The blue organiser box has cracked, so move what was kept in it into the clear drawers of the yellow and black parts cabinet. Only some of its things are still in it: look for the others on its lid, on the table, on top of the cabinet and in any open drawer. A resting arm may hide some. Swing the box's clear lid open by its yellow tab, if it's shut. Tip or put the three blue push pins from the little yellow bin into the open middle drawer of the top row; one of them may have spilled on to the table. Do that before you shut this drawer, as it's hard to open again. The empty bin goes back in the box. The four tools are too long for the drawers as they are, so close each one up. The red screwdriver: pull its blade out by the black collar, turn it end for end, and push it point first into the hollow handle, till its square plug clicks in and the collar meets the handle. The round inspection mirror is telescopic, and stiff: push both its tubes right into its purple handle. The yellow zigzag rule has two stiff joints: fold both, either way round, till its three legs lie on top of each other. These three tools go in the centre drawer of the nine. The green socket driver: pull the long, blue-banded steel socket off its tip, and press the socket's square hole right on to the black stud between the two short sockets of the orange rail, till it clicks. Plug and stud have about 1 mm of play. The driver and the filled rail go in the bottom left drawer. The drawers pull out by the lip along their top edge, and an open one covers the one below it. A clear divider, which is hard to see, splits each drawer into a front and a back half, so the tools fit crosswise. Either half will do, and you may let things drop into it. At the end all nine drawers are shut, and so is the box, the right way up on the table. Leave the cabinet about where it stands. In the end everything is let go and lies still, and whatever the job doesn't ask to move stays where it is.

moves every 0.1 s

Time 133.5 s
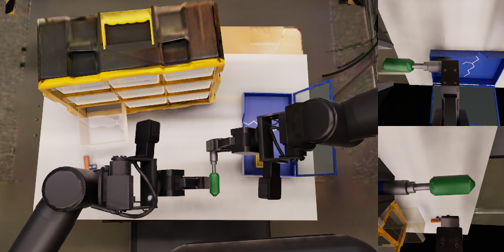C579 R513705275429571499429429500019e600594278 L507697253571571501571429502043e418649194

R499499502
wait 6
L504504499502500500500
L508507499503500500500
L517512497504500500500
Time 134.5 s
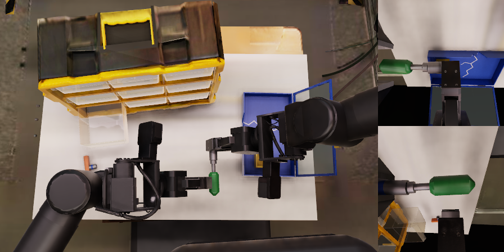C579 R513705276429571499429429500019e600594278 L509700254570571504572430499043e420649193

L522517497505499500500
L520515495
L515511496
L509507500
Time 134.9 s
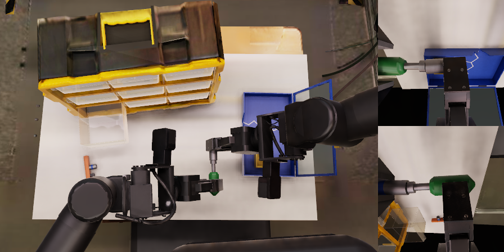C579 R513705276429571499429429500019e600594278 L516705253570571506572430498043e425652191

L506504501
L503502501
L502500500
L501499501
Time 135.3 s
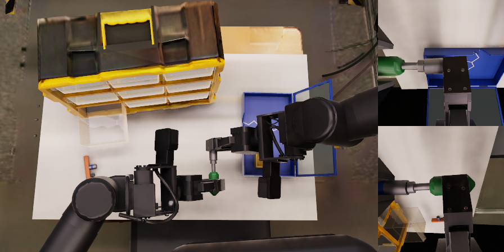C579 R513705276429571499429429500019e600594278 L517706253570571506571430498043e426652191

hold
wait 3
L500499500500500500460
L500499500500500500460
L500500500500500500469
